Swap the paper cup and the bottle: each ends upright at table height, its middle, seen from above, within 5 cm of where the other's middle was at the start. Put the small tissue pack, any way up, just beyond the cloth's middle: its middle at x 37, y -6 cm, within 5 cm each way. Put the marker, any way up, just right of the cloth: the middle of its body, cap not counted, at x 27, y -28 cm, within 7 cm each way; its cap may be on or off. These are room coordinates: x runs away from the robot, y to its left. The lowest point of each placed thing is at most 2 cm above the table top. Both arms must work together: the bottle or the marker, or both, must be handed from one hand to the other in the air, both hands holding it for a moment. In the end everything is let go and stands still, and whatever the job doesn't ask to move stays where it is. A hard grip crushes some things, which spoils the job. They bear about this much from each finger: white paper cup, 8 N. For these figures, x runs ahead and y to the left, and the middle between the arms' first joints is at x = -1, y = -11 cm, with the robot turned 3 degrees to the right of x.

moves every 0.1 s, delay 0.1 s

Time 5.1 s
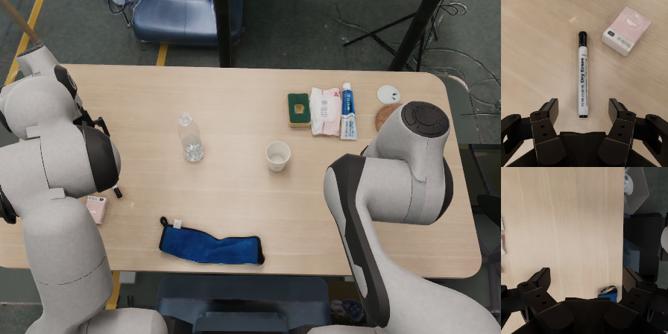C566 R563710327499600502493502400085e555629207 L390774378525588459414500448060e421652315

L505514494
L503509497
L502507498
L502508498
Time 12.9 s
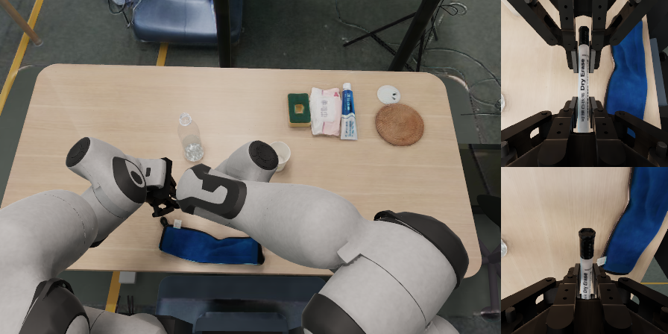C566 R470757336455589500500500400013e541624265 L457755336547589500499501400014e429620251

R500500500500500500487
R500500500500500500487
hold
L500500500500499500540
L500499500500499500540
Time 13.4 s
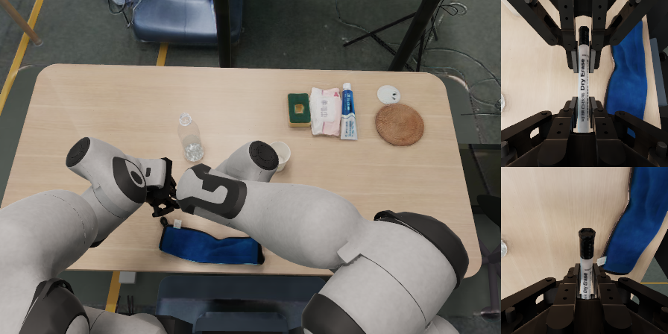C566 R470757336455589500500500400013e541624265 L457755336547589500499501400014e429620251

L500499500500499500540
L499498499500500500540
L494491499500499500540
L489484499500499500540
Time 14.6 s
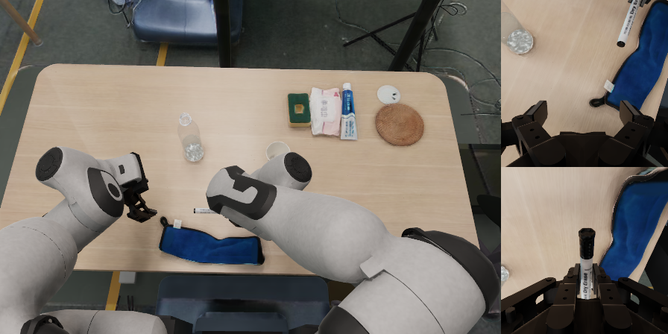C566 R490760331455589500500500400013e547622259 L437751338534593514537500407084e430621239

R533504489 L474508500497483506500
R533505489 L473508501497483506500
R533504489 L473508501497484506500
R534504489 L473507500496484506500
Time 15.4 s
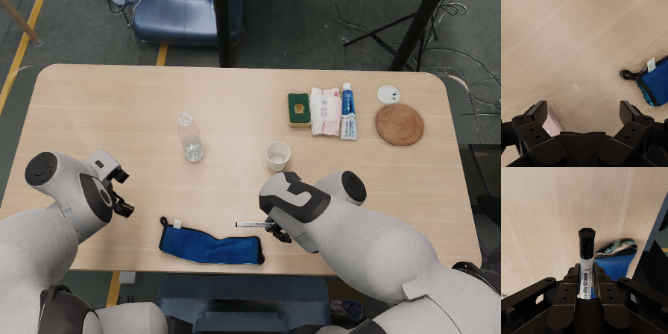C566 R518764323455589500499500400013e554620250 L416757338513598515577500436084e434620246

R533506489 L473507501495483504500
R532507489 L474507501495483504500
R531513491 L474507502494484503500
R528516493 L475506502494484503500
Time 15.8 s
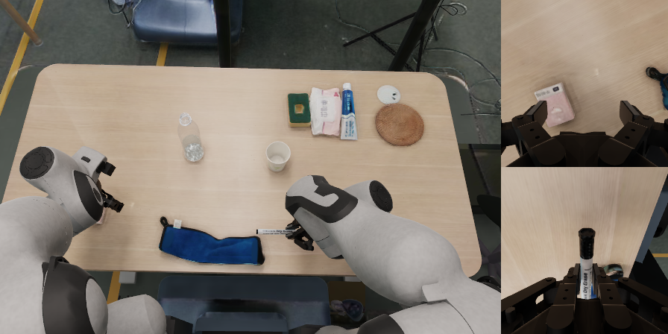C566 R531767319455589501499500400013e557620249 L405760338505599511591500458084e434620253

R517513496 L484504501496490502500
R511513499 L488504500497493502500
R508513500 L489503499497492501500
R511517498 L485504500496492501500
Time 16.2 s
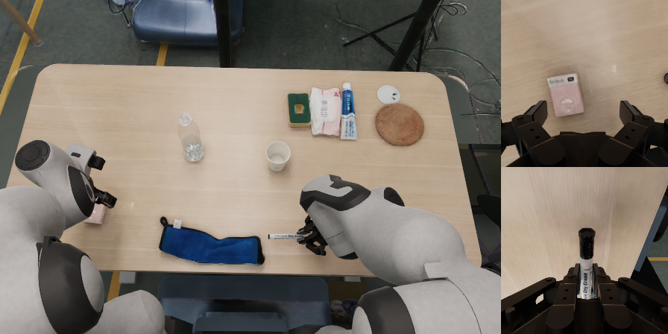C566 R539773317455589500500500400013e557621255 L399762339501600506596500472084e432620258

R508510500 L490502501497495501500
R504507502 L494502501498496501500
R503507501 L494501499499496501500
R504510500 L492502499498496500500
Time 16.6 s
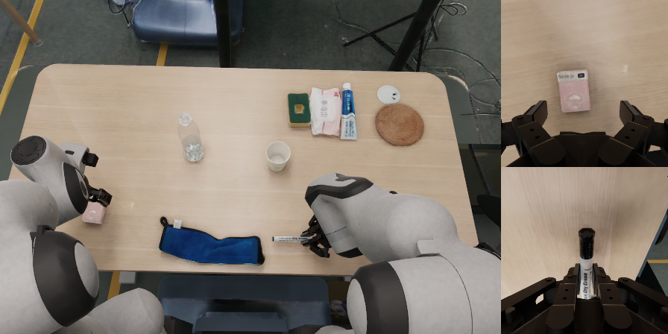C566 R541777317455589500500500400013e557622262 L395762339500600503598500480084e430620261

R504508501 L493502500498497500500
R502505501 L495501501498497501500
R502506500 L495501500499497501500
R503507500 L494501499499497501500
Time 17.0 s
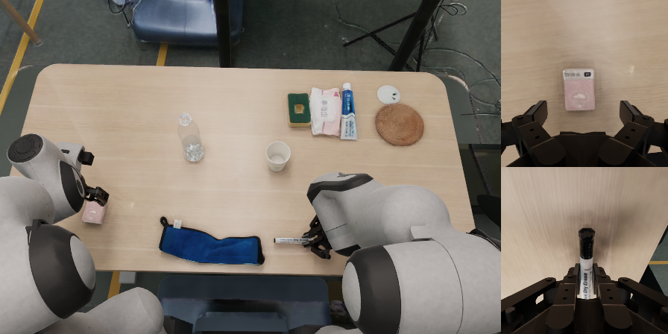C566 R543780317455589500500500400013e556623266 L393763339500600501599500485084e429621263

R503507501 L494502499499497500500
R502503501 L496501500
hold
hold
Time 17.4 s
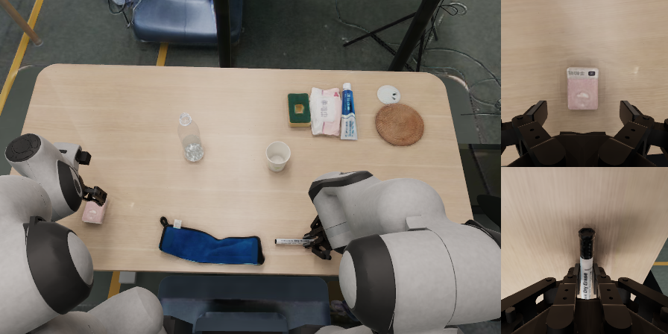C566 R543783316455589500500500400013e556624269 L392763339500600501599500488084e428621263

hold
hold
R500500500500500500531 L499508500
R500500500500500500531 L499515501
R500500500500500500530 L499526502
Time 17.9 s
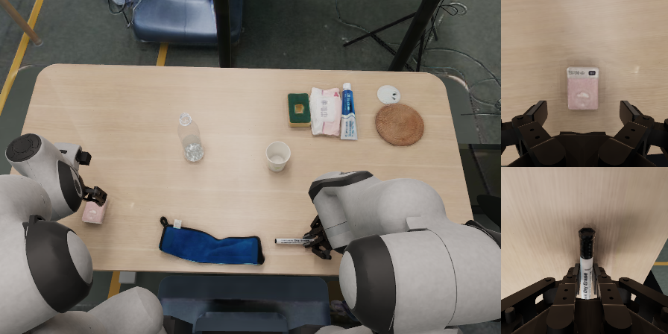C566 R543782317455589500500500400019e556624269 L392765339500600500599500488084e427621265

R500500500500500500522 L499527503
R500500500500500500514 L499518502
R500500500500500500505 L498513501
L498512500
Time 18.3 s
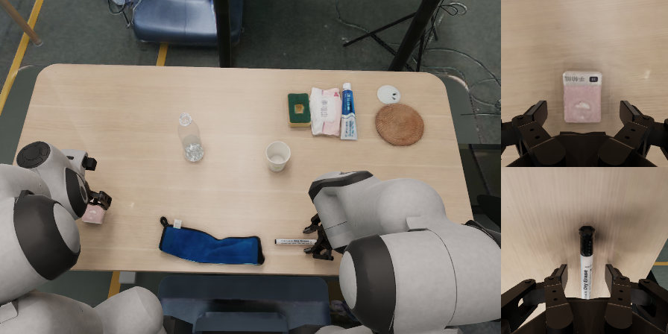C566 R543782317455589500500500400045e556624269 L392774339500600500599500488084e421624273

L499515500
L499514501
L499508502
L499507501
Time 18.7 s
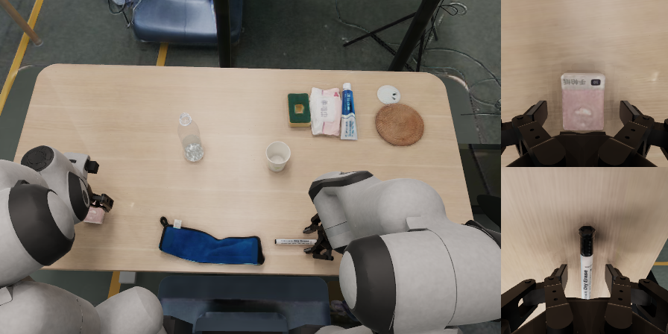C566 R543782317455589500500500400045e556624269 L391779339500600500599500488084e418626277

L500507500
L500508500
L500507501
L500505501
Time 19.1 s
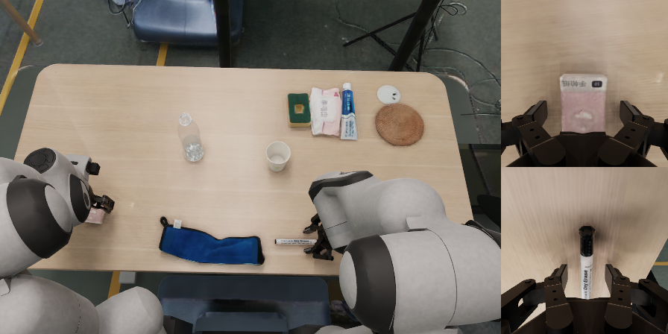C566 R543782317455589500500500400045e556624269 L391781339500600500599500488084e417627280

L499503501500500500460
L499502500500500500460
L499502500500500500460
L500501500500500500460
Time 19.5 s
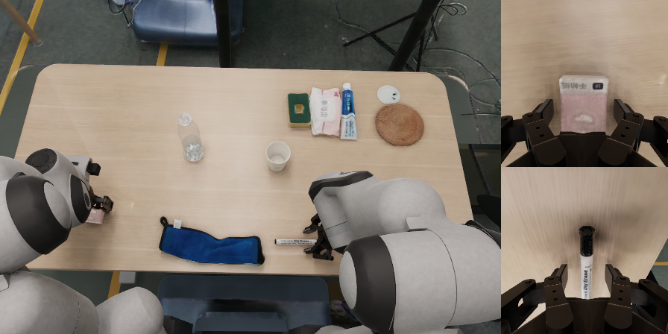C566 R543782317455589500500500400045e556624269 L391783339500600500599500489066e416627281

L500500501500500501460
L500500500500501501460
L500501499500500500460
L500501499500500500460
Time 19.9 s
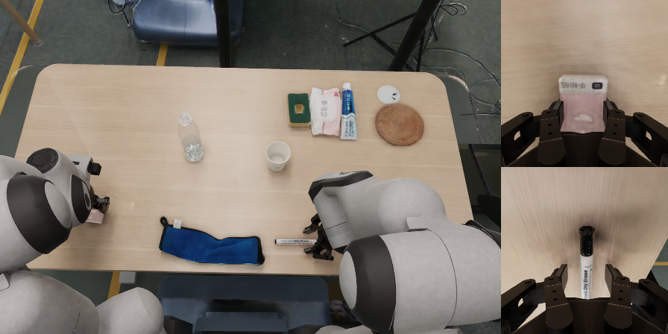C566 R543782317455589500500500400045e556624269 L391783340499600500599501488042e416627281

L500501499500500500460
hold
hold
R502494500 L504491499
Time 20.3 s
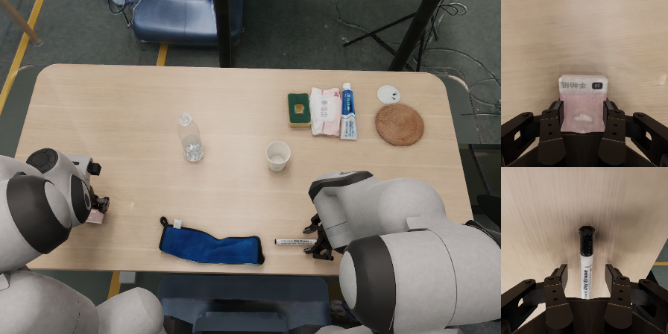C566 R543782317455589500500500400045e556624268 L391783340499600500599501488042e417627280

R504488500 L508481499
R507477502 L519469500
R508471504499500502500 L526465500
R508472511499500503540 L532474499
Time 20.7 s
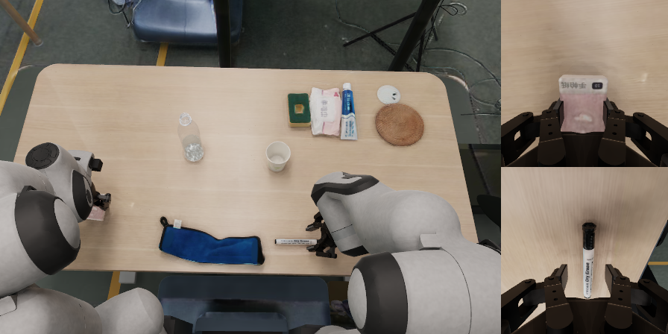C566 R545776318455589501500501400045e558622262 L396774340499600500599501488042e422624274

R507477516499500504540 L532483499
R503486520500500504536 L534493499
R500490523500500504527 L536496500
R499496524499500504519 L536497499
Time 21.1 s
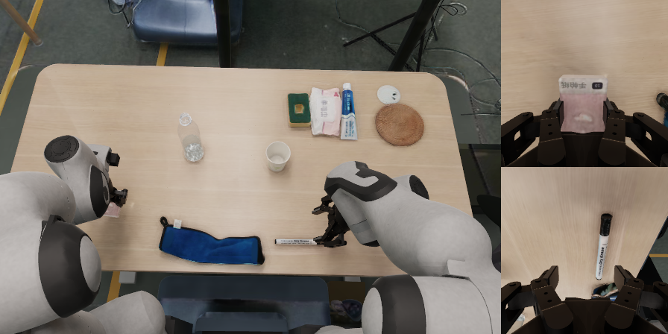C566 R547767325450587501500501400070e560621255 L409768340499600500599501488042e430621265

R498498525499500505510 L535498499
R498499526500500505500 L535499499
R498499525500500505500 L535499500
R498499525500500505500 L535499500
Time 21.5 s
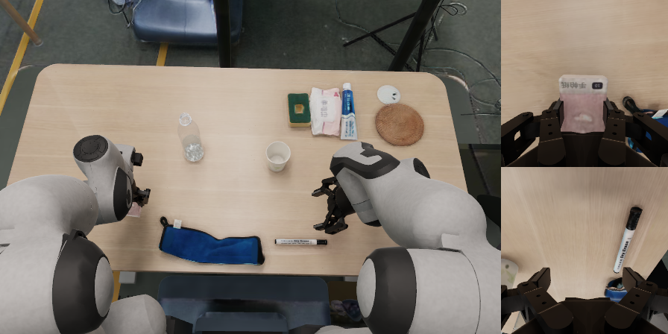C566 R546766335445583500500500400085e560622264 L424768340499600500599501488042e434621263

R498499526500500505500 L535498500
R498499526500500505500 L535499499
R497499526500500505500 L535499500
R498499526500500505500 L534499500
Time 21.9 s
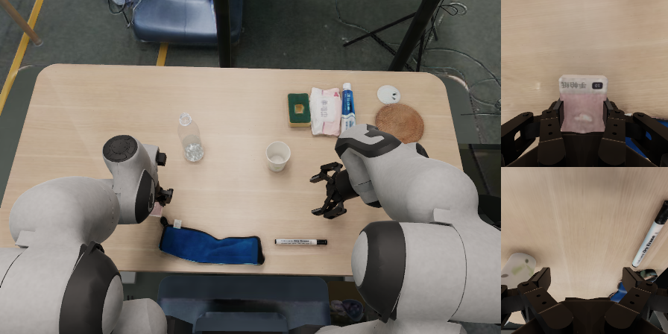C566 R545765345440580500500500400084e560625272 L439768340499600500599501488042e437621263

R498500526500500505500 L535499501
R498500526500500505500 L536499500
R497500526500500505500 L536500500
R497499526500500505500 L535500500
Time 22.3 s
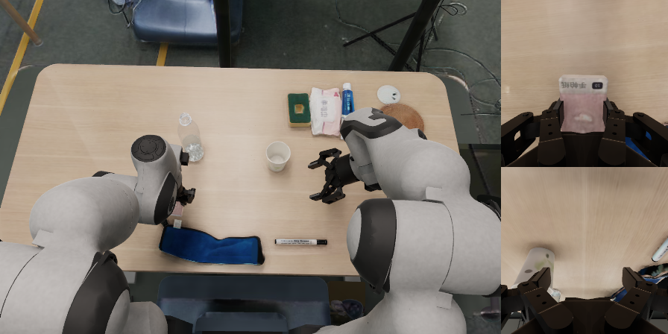C566 R544765356434575501500500400084e560628280 L453767341499600500599501488042e440621263

R497498526500500505500 L535500501
R498499526500500505500 L535502501
R498499526499500505500 L535503501
R498500525499500504500 L533510500
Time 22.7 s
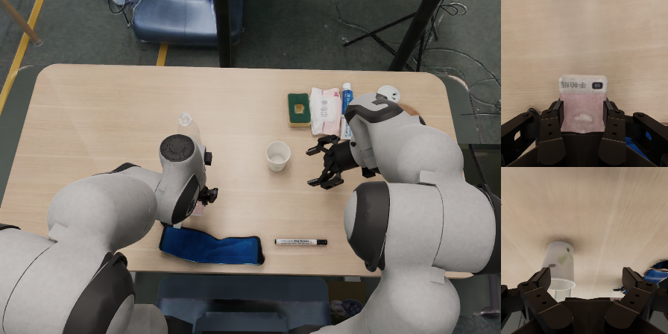C566 R543764366429571501500500400084e561633288 L468768341499600500599501488042e441622266

R497499523500500504500 L530514502
R498500514 L517511501
R499500510500500502500 L512512502
R499500509500500502500 L509512501
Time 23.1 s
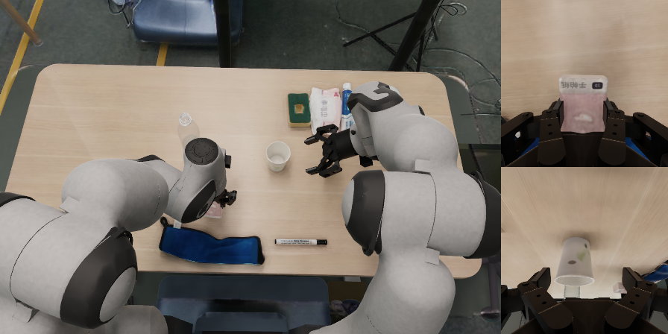C566 R542764373426568501500500400084e562636293 L478772341500600500599500488042e441624276

R498499511 L513516501
R499501507 L508510501
R499501506499500501500 L503506503
R499500505 L503506501
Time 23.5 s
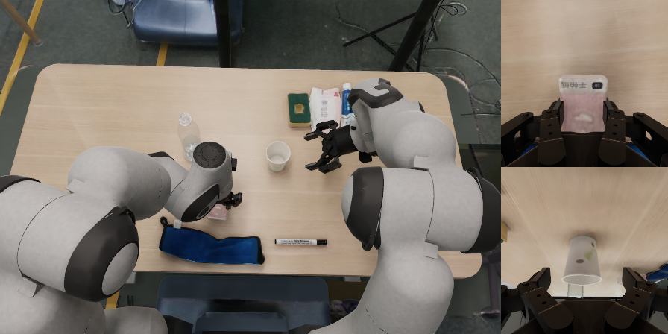C566 R542764377425566501500501400084e562638295 L481777341500600500599500488042e440626282

R499500506500500502500 L505509500
R499501505 L504509501
R499500504 L502506502
R500501504 L502505501
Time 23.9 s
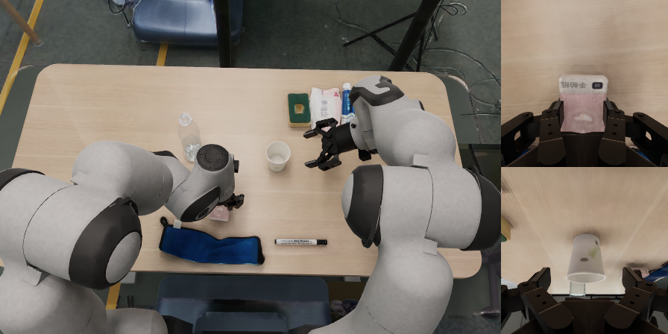C566 R542763379424565501500500400084e563639296 L483780341499600500599501488042e440628286

R499500504499500501500 L503506500
R499501504 L502506501
R500501503 L501504501
hold
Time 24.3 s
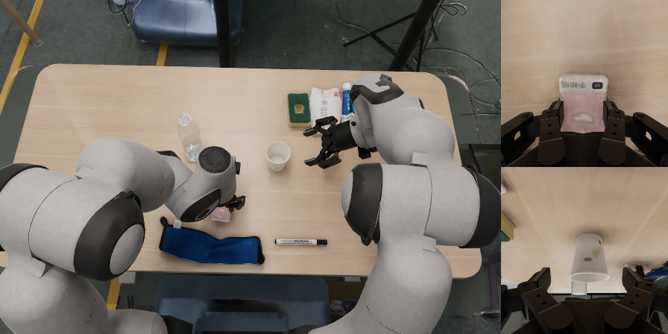C566 R542763380424565500500500400084e563640297 L484782341499600500599501488042e440629288

hold
hold
hold
L500500500500500500528
L500499500500500500528
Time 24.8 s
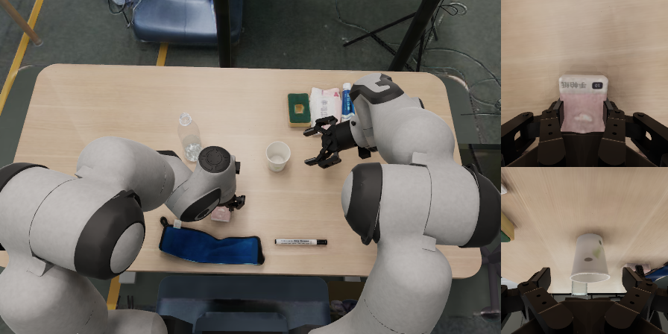C566 R542763380424564500499500400084e563640298 L484782341499600500599501488042e440629288

L500499500500500500528
L500498500500500500520
L500488501500500500511
L500479501
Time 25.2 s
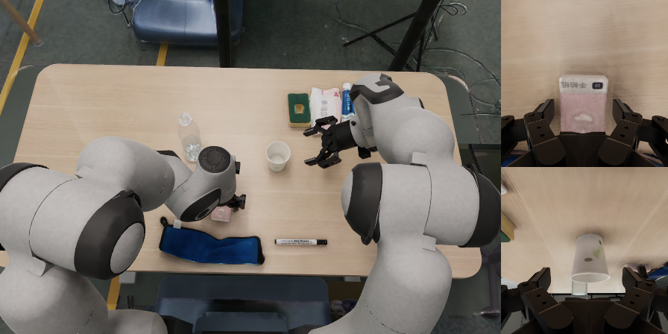C566 R542763380424564500500500400084e563640298 L484782341499600500599501488069e441629287

L496462504500500500515
L494454507500500500515
L490449514499500500512
L489452519
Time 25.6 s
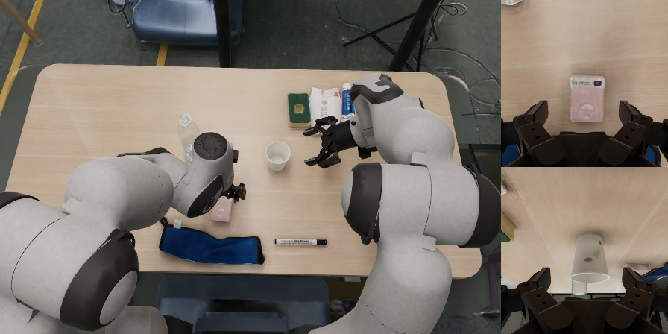C566 R542763380424564500500500400084e563640298 L482767344499600501599501489084e441623273

L489455523
L487455524
L487454522
L488454522
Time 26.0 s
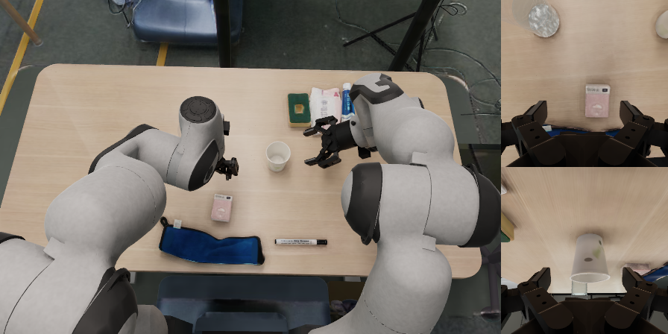C566 R542763380424564500500500400084e563640298 L477750353499600500599501489085e442621261

L487457524
L487460525
L486468525
L487475523
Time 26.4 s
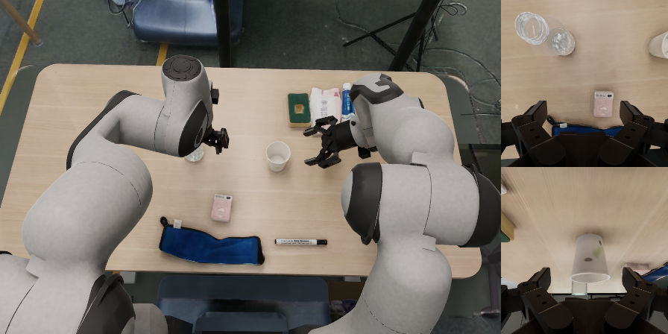C566 R542763380424564500500500400084e563640298 L471730364499600500599501489085e442621258

L488484524
L488486526
L486488528
L487491526
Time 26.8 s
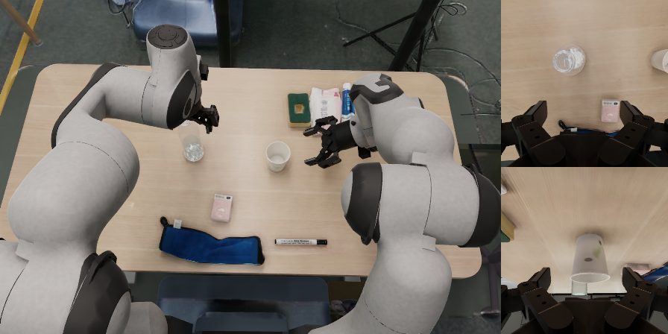C566 R542763380424564500500500400084e563640298 L465723375499600500599501489085e440621264

L492496516
L494498513
L494497513
L492497516
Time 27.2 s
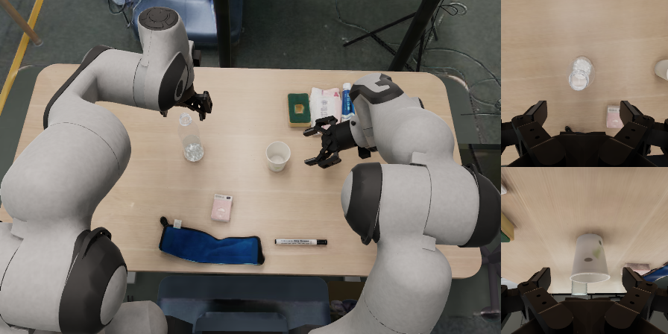C566 R542763380424564500500500400084e563640298 L461721382499600500599501489085e437622270

L495499509
L498499506
L498498505
L497498508
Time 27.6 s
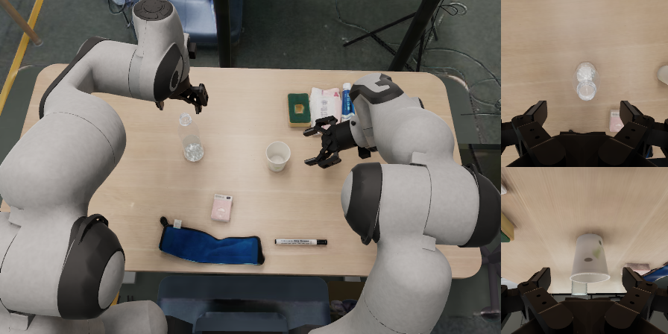C566 R542763380424564500500500400084e563640298 L459720386499600500599501489085e436623273

L497500507
L498500505
L498498504
L497498505
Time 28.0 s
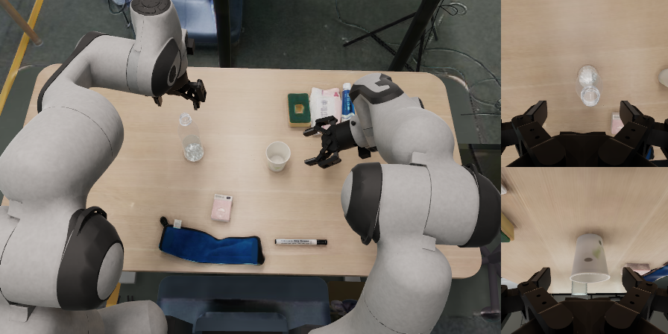C566 R542763380424564500500500400084e563640298 L458720388499600500599501489085e435624275

L498499505
L499500503
hold
hold
